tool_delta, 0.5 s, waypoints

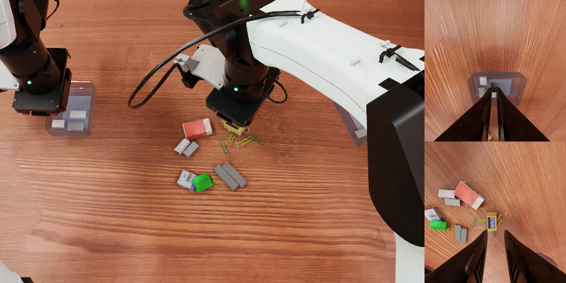R 51 645 316, 0 100 2, 55 -2 84, 29. L -242 663 338, 0 100 2, 3 -2 100, 12. Camera 701, 1 92 38, 100 -1 0

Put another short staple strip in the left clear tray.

R503493510502501501501 L502501498499501499493
